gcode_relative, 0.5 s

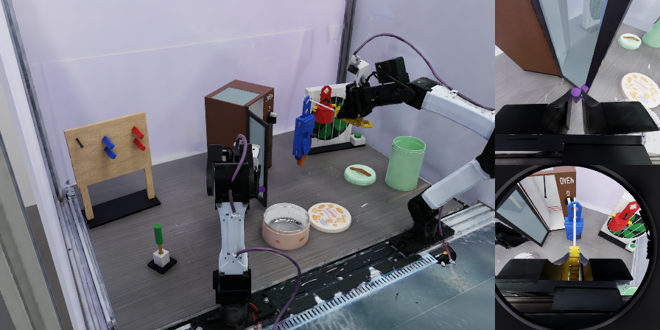R 303 -215 301, 86 31 -40, 35 -94 3, 19. L 343 67 110, 65 -73 -21, -75 -66 1, 16. Camera -624 606 853, 75 -40 -52, -47 -88 0

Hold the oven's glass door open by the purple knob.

T1 G91 G1 X9.6 Y-89.6 Z0.9 A1.5 B-0.7 C-15.3 S0.0
T2 G91 G1 X12.1 Y-16.4 Z9.9 A-1.7 B-1.5 C7.0 S0.2
